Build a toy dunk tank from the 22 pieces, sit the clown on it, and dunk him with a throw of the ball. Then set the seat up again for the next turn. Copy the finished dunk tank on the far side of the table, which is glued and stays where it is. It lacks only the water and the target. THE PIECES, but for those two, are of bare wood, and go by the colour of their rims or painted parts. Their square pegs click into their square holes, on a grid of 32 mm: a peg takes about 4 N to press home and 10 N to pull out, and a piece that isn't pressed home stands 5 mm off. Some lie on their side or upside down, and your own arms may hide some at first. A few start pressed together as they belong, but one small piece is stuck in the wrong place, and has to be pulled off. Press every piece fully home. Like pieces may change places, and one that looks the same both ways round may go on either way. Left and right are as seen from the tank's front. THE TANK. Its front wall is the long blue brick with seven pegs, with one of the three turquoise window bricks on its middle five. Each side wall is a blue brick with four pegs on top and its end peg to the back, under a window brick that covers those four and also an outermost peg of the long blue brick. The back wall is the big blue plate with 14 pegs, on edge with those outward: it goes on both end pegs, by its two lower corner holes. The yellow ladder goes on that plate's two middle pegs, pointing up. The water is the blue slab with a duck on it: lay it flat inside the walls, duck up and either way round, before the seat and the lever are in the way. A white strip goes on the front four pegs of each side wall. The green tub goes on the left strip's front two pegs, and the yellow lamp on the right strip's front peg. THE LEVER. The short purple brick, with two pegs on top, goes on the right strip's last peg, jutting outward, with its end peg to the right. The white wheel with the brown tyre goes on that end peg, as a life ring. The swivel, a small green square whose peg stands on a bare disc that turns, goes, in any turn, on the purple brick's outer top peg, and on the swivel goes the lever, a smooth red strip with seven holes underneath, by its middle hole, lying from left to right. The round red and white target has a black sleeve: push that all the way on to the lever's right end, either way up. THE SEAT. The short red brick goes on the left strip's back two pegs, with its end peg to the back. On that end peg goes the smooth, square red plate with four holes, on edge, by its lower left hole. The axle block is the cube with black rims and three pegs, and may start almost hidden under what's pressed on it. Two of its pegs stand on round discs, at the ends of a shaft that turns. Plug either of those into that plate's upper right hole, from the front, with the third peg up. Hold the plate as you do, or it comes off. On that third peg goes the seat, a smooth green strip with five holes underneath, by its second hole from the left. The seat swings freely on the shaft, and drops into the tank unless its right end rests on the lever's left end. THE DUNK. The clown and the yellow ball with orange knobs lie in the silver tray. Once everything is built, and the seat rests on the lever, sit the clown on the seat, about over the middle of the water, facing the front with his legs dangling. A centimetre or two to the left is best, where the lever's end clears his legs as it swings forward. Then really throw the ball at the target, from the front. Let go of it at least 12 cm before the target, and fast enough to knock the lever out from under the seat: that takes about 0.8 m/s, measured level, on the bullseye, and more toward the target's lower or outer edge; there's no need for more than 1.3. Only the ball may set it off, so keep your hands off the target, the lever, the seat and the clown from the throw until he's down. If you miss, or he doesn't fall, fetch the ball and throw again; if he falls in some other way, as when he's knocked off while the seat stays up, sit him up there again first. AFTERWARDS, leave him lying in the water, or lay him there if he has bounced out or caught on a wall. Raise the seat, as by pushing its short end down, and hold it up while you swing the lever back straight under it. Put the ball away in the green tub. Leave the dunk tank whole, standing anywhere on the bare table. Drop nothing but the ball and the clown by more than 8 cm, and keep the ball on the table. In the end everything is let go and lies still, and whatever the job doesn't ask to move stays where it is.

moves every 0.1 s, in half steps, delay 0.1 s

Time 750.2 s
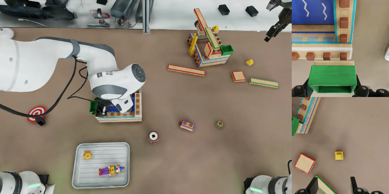C563 R664673422500600500581500558057e644584306 L442695332439579499503501400064e399569285

L505516503
L505516503
L505518503
L505520503
L505522503
L505524503
L505526503
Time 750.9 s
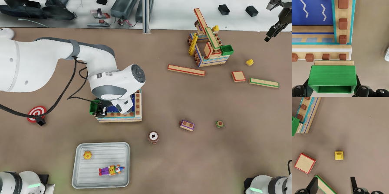C563 R664673422500600500581500558057e644584306 L442695332439580499502501400064e399569285

L507526503
L505524504
L503522504
L506520510
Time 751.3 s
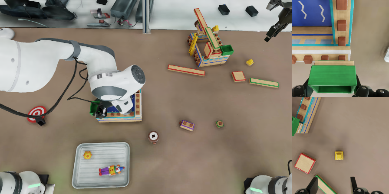C563 R664673422500600500581500558057e644584306 L442696331440580499502500400064e399569285

L513518515
L511518505
L510518494
L503518504
L496518513
L506516516
L514516518
L512518512
L510522507
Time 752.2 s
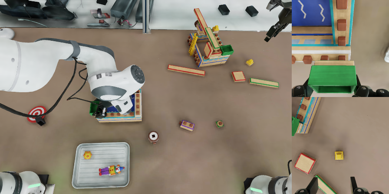C563 R664673422500600500581500558057e644584306 L442697331440580499502500400064e399569285

L511530505
L512540503500500500490
L512548503
L513552502498500499490
L515562501499498497490
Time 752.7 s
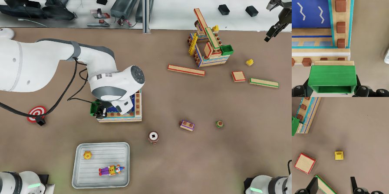C563 R664673422500600500581500558057e644584306 L442698331440580498502500400064e399570286

L516572499
L516572499
L516572499
L516572499
L516572499
L514560502
L512550503500500500490
L508538506
L505528507503500504490
L505528507
L505528507
L505528507
L505528507
L505528507
L505528507
L505528507
L505528507
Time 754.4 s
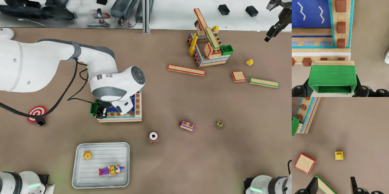C563 R664673422500600500581500558057e644584306 L442698331440580499502500400064e399570286

L505528507
L505528507
L505528507
L505528507
L505528507
L505506507
L505484507
L505484507
L505484507
L505484507
L505484507
L505490507
L505498504
L503508504
L502514501
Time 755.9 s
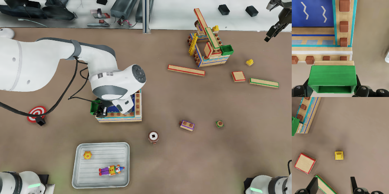C563 R664673422500600500581500558057e644584306 L443696332440580499503501400064e400570286

L504516502
L504516502
L505514504
L505510509
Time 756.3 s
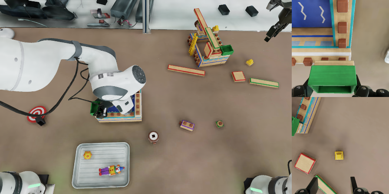C563 R664673422500600500581500558057e644584306 L442698332439579498503500400064e400570286

L509508504
L516508499
L503508499
L490508502
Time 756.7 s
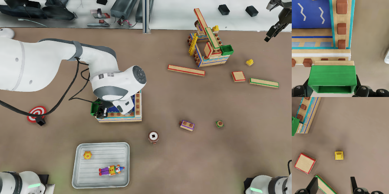C563 R664673422500600500581500558057e644584306 L443698331439579498502500400064e400570287

L497508512
L503508517
L505508518
L506508512
L505510503
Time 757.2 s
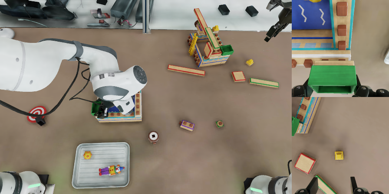C563 R664673422500600500581500558057e644584306 L444698332440580499502500400064e400571287

L506510496
L500512500
L495514502
L493514505
L493514505
L493514505
L493514505
L493514505
L494514504
L495514502
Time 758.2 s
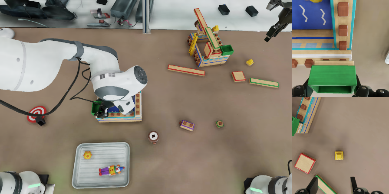C563 R664673422500600500581500558057e644584306 L443698332439579499502500400064e400571287

L497514501
L497514501
L497514501
L497514501
L497514501
L500514500
L500514500
L501514498
L501514498
L500500500
L500488500
L500486500
L500484500
L500486500
L500488500
L500490500
L500494500
L500494500
L500494500
L500494500
L500494500
L500494500
L500494500
L501494498
L503494499
L503494499
L503494499
L503494499
L503494499
L503494499
L503486499
L503476499
L501480498
L502482496
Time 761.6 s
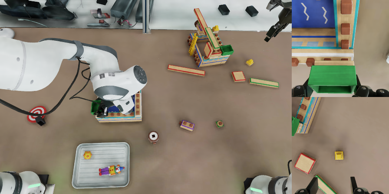C563 R664673422500600500581500558057e644584306 L443697333439579499502501400064e400571287

L500488496
L499492493
L499494493
L499494493
L499494493
L499494493
L499494493
L499494493
L498494495
L498494495
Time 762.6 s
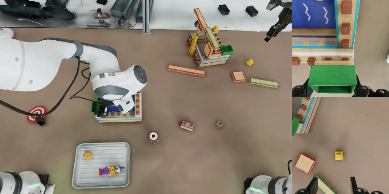C563 R664673422500600500581500558057e644584306 L443697333439579500502502400064e400570287

L497494496
L495494496
L495494496
L495496497
L495498497
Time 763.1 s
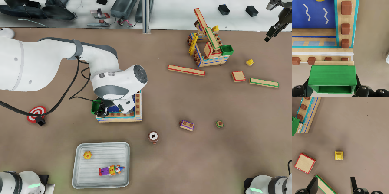C563 R664673422500600500581500558057e644584306 L444696333439579500502502400064e400570286

L495498497
L495498496
L495498496
L495498496
L495498497
L496498498
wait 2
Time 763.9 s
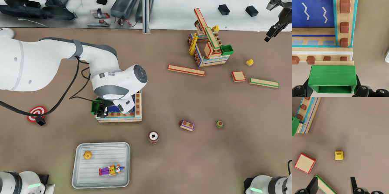C563 R664673422500600500581500558057e644584306 L443696332439579499502501400064e400570286

hold
L498502499
L498506499
L498510499
L498514499499502497490
L500514500
L502516501
L504514502
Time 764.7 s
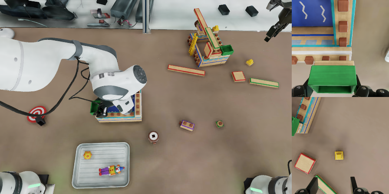C563 R664673422500600500581500558057e644584306 L442696332439579499502500400064e400570286

L502512501
L508510506
L514510513
L513510502
L511510492
L504510500
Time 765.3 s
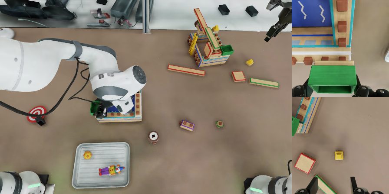C563 R664673422500600500581500558057e644584306 L442697332439579499502500400064e400570286

L497510507
L493508514
L501508516
L511508514
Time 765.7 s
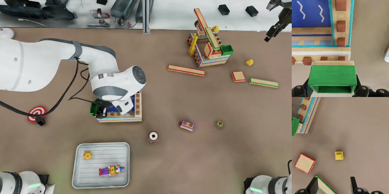C563 R664673422500600500581500558057e644584306 L442697332439579498502499400064e400570286

L518508513
L516510508
L512512503
L511512501
L510512503
L510512503
L510512503
L510512503
L510512503
L507512503
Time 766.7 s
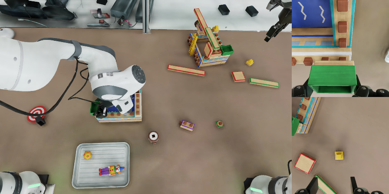C563 R664673422500600500581500558057e644584306 L442697332439579498502499400064e399570287

L505510503
L504508502
L504508502
L504508502
L503508504
L503508504
L503508504
L503508504
L503508504
L503508504
L503494504
L503480504502500501490
L503480504
L500480504
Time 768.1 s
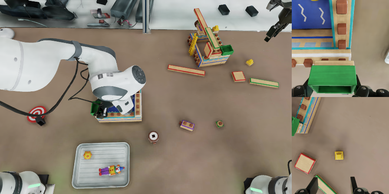C563 R664673422500600500581500558057e644584306 L443698332440580499501500400064e400570286

L500480504
L499480506
L499486506
L499490506
L499496506
L499500506
L499502506
L500504504
L499504506
L498504508
L505504504
L510504498
L500504500
L488504503
L495504511
L501504516
L505504518
L506504512
L508504506
L509504500
L505506503
L499508506
L497508507
L497508507
L497508507
L497508507
L497508507
L497508507
L499508506
L499508506
L499508506
L499508506
L499508506
L500508504
L500508504
L500508504
L500508504
L500508504
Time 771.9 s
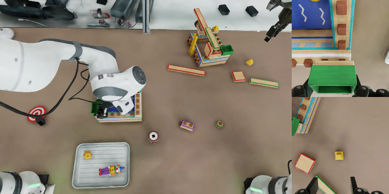C563 R664673422500600500581500558057e644584306 L443698332440580499502500400064e400570286

L500508504
L501496503
L499484502
L501480503
L500478504
L500482504
L500484504
L500486504
L500488504
L500488504
L500488504
L500488504
L501488503
L501488503
L501488503
L501488503
L501488503
L501488503
L501490503
L499490502
L498492499
L496492498
L496492498
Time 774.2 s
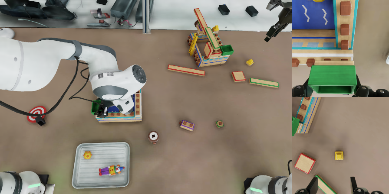C563 R664673422500600500581500558057e644584306 L443697333440580499502501400064e400570286

L496494498
L497494496
L497494496
L497494496
L497494496
L497494496
L499494497
L499494497
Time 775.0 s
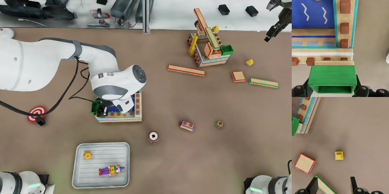C563 R664673422500600500581500558057e644584306 L443697333440580499502501400064e400570286

L501496498
L500496500
L500496500
L500496500
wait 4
L498500499
L498504499
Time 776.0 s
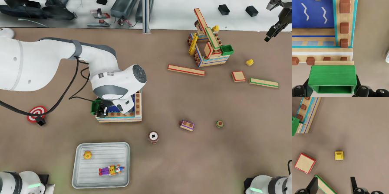C563 R664673422500600500581500558057e644584306 L443697332440580499502501400064e400570286

L498506499
L499508497
L499510497
L502512496
L498512495
L495512496
L502512501
L506512505
L504512495
L503512484
L496512494
L490512502
L486512506
L493512505
L502512505
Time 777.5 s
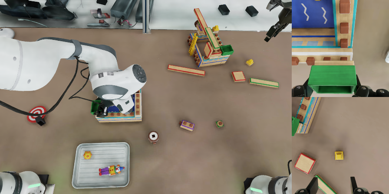C563 R664673422500600500581500558057e644584306 L443696332440580499502500400064e400570286

L509512504
L506514501
L503518495
L503518495
L503518495
L503518495
L503518495
L503518495
L502514496
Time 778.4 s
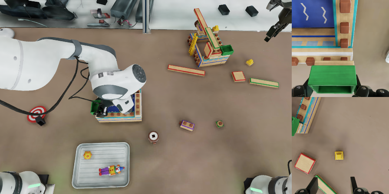C563 R664673422500600500581500558057e644584306 L443697333440580499502500400064e399570287

L501510498
L500508500
L500508500
L500508500
L500508500
L500508500
L500508500
L500508500
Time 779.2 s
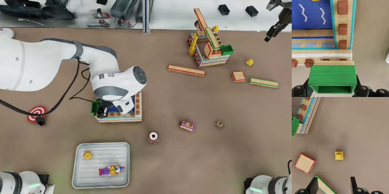C563 R664673422500600500581500558057e644584306 L443698332439579499501500400064e400571287

L500508500
L500508500
L500508500
L500494500
L502480501
L502480501
L502480501
L502480501
L502480501
L500486500
L500490500
L498496499
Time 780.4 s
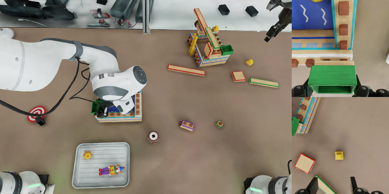C563 R664673422500600500581500558057e644584306 L443697332439580500501501400064e400571287

L496502498
L496504498
L497506496498498499490
L496504498
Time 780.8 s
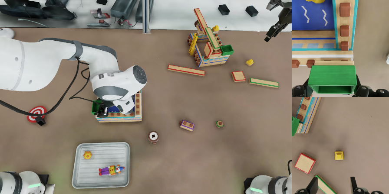C563 R664673422500600500581500558057e644584306 L444698333440580500501501400064e400570287

L496504500
L501504494
L505504489
L495504491
L484504492
L492504498
L500504504
L502504505
L504504500
L505504494
L508504488
L503506490
L498510495
L495510496
L495510496
L495510496
L495510496
L495510496
L495510496
L496510494
L496510494
L496510494
L496510494
L496510494
L496510494
L498510495
L498510495
L497496496
L498484499499500497490
L497482496
L498480495
L496482494
L496484494
L496486494
L496490494
L496490494
L496490494
L496490494
L496490494
L496490494
L498490495
L499490497
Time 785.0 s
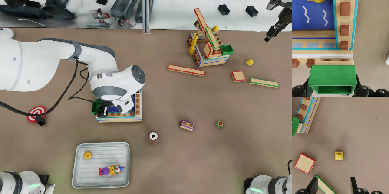C563 R664673422500600500581500558057e644584306 L443698332441581500502501400064e399570286

L500490500
L502490501
L502490501
L502490501
L500490500
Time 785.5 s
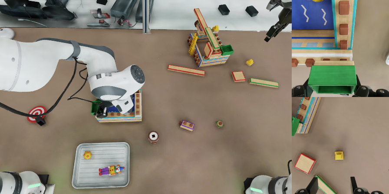C563 R664673422500600500581500558057e644584306 L443697332441581500502501400064e399569286

L500494500
L498496499
hold
hold
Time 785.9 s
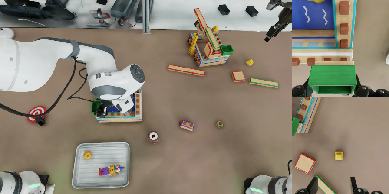C563 R664673422500600500581500558057e644584306 L443696332442581500501501400064e399569285

hold
hold
hold
hold
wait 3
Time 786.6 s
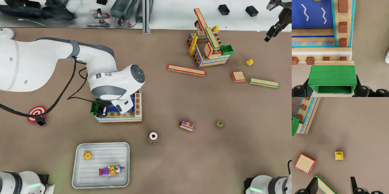C563 R664673422500600500581500558057e644584306 L443696332441581500501501400064e399569285

hold
L502504501
L502506501
L502510501499498502490
L502512501
L504514502
L506516501
L504516500
L503516499
L506516505
L513516511
L512516499
L510516489
L504516497
L496516505
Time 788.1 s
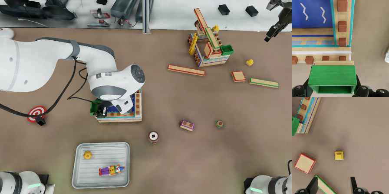C563 R664673422500600500581500558057e644584306 L443696332441581499501500400064e399569285

L493516510
L499516511
L508516511
L517516510
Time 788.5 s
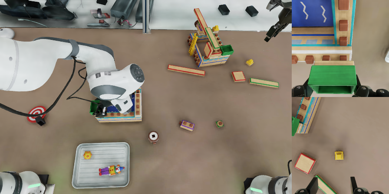C563 R664673422500600500581500558057e644584306 L442696332441580499502500400064e398569286

L513518506
L511520501
L509520500
L511520501
L511520501
L511518501
L510518503
L510518503
L510518503
L510518503
L510516503
L511512505
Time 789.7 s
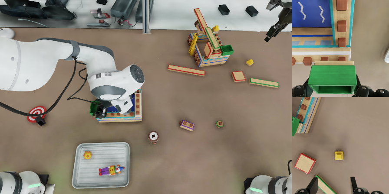C563 R664673422500600500581500558057e644584306 L442698331440580498502499400064e399570286

L512508508
L510508507
L510508507
L510508507
L510508507
L510508507
L510508507
L507508508
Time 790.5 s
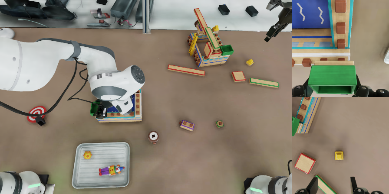C563 R664673422500600500581500558057e644584306 L442698331440580498502499400064e399570286

L505508507
L501508507
L502508505
L500508504
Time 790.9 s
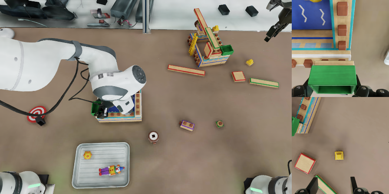C563 R664673422500600500581500558057e644584306 L443698332440580498503500400064e400570287

L500508504
L500508504
L500508504
L500508504
L500508504
L500508504
L500508504
L499496506
L499482506
L497482505
L496482505
L494484504
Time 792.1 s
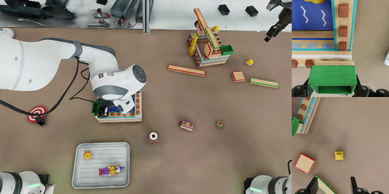C563 R664673422500600500581500558057e644584306 L444698332441580498503500400064e400570287

L495484502
L493488501
L493494501
L493498501
L494502504
L495504502
L495506502
L494506504
L493506505
L500506500
L504506495
L493506497
L483506498
L490506506
L497506512
L498506513
L499506506
L500506500
L503506495
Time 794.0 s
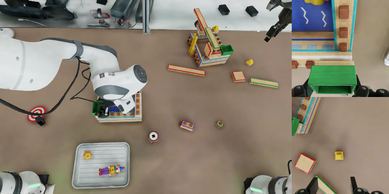C563 R664673422500600500581500558057e644584306 L444698332440580498503500400064e400571287

L497508496
L493510501
L491510500
L491510500
L491510500
L491510500
L491510500
L491510500
L491510500
L491510500
L491510500
L491510500
L491510500
L491510500
L491510500
L491510500
L493498501
L496484500
L493482501
L490480502
L490482502
L490486502
L490488502
L490490502
L490490502
L490490502
L490490502
L490490502
L490490502
L490490502
L490490502
L490490502
L491490500
L495490497
L495490496
L498492495
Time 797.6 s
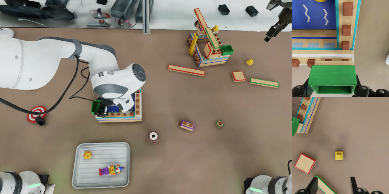C563 R664673422500600500581500558057e644584306 L443697333440580498503500400064e400571287

L498494495
L501496494
L503498495
L503500495
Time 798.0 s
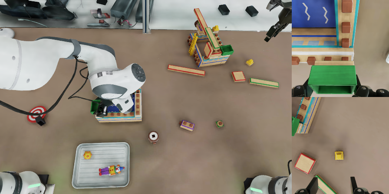C563 R664673422500600500581500558057e644584306 L443697333440580499503501400064e399570286

L503500495
L503500495
L502498496
L504498497
L504498497
L504498497
L504498497
L504498495499502497490
L504500495500502496490
L503500495
L500498496
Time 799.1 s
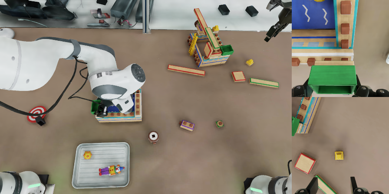C563 R664673422500600500581500558057e644584306 L443697333441581499502501400064e399570286

L498498495
L500498496
hold
hold
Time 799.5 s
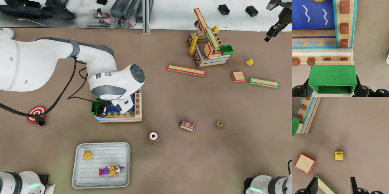C563 R664673422500600500581500558057e644584306 L443697333441581500501501400064e399569286

hold
hold
hold
hold
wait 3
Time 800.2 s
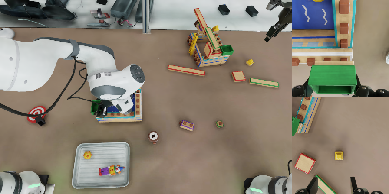C563 R664673422500600500581500558057e644584306 L443697332442581500501501400064e398569286

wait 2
L501504498
L501506498
L501508498499498502490
L501510498
L501512498
L503512499
L501512498
L499512497
L505512504
L513510511
L511510501
L510510489
L503510499
L497510505
L493510510
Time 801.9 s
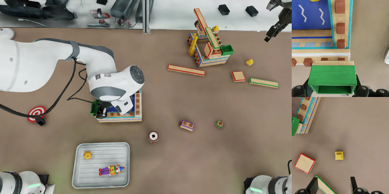C563 R664673422500600500581500558057e644584306 L443697331441581499501500400064e398569286

L501510512
L509508513
L516508512
L513510506
